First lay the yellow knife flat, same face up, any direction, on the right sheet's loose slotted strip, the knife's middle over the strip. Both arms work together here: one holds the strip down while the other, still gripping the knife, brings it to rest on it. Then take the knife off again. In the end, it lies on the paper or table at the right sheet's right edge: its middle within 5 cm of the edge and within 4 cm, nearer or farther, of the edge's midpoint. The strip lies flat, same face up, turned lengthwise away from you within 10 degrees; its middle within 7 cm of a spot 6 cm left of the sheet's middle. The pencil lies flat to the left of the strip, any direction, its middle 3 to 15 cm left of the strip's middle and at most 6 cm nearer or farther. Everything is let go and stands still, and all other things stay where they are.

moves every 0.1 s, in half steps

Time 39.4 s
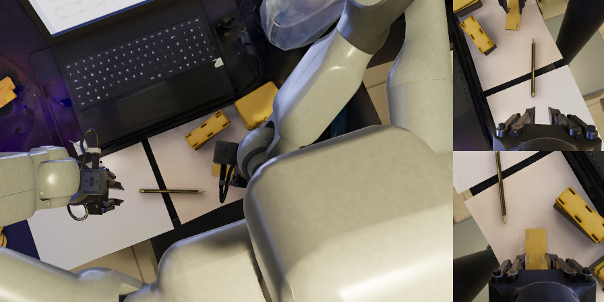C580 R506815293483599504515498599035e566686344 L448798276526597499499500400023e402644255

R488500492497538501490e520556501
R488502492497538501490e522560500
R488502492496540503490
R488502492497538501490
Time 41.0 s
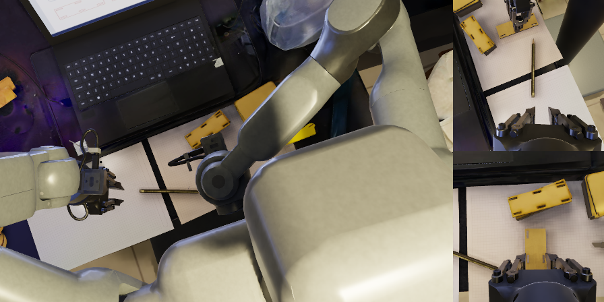C580 R498817292494598516594500535035e562712340 L448798276526597499499500400023e402644255

R499512497
R502514496
R501514498
R502510496
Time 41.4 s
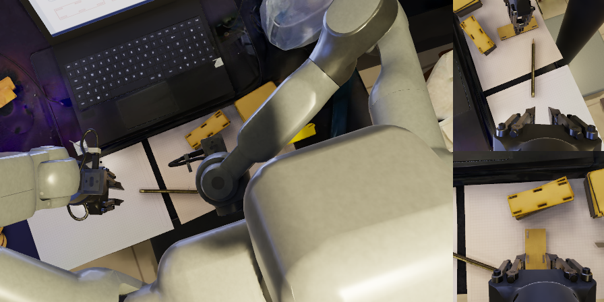C580 R498819292494598516594500535035e562714340 L448798276526597499499500400023e402644255

R502504496
hold
hold
hold
R499500497500500500517
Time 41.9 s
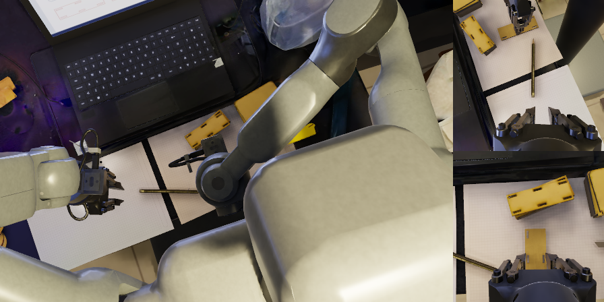C580 R498820292494598516594500535036e562714340 L448798276526597499499500400023e402644255

R499500497500500500517
R500500500500500500513
hold
hold
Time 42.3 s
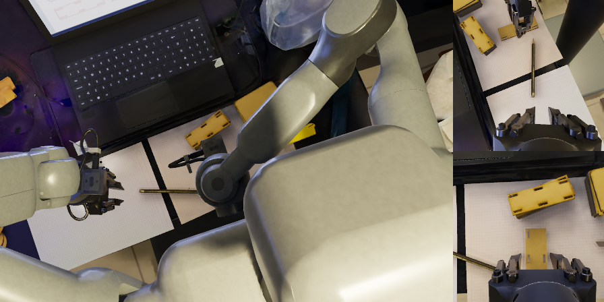C580 R498820292493598516594500535051e561714340 L448798276526597499499500400023e402644255

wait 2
R502480501
R500460500
R504428505
R515408510
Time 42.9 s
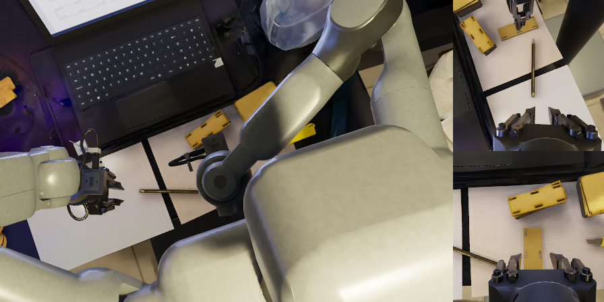C580 R500810292494599516594500535051e563709341 L448798276526597499499500400023e402644255

R526398520
R533398528
R519438523e535444511
R504476513e509470505
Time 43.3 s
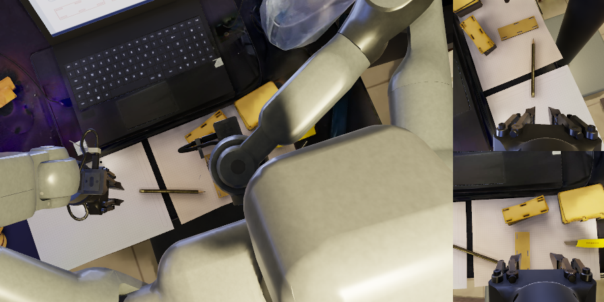C580 R504795295494598516594500535051e571698344 L448798276526597499499500400023e402644255

R502496505
hold
hold
hold
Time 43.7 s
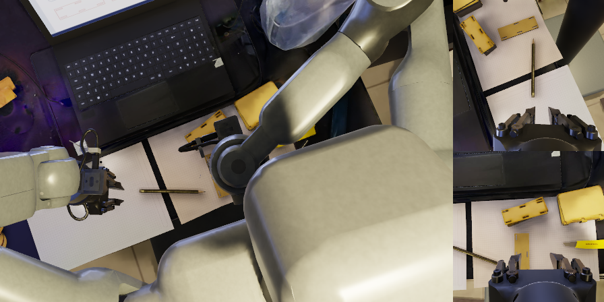C580 R505795295494598516594500535051e571698344 L448798276526597499499500400023e402644255

hold
hold
hold
hold
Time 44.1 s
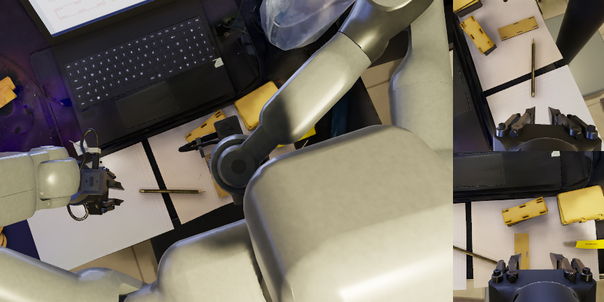C580 R505795295494598516594500535051e571697344 L448798276526597499499500400023e402644255

hold
hold
hold
hold
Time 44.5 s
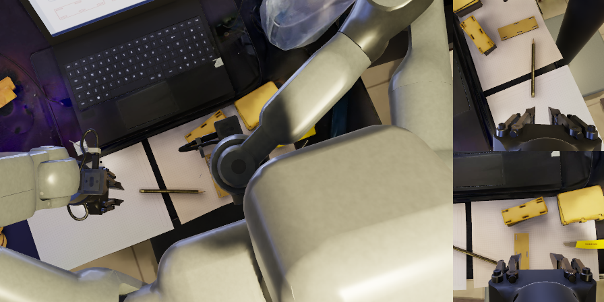C580 R505795295494598516594500535051e571697344 L448798276526597499499500400023e402644255

done
